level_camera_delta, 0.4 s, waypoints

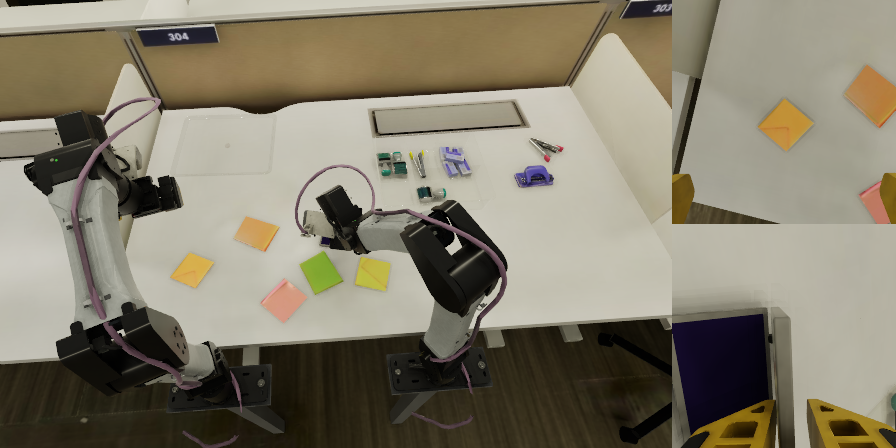R -5 818 522, -13 78 61, 14 -59 79, 15. L -374 587 417, -13 91 39, 95 1 31, 94. Camera 870, -2 84 54, 100 2 0

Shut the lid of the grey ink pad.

R501495493499501499499 L500500500500500500501
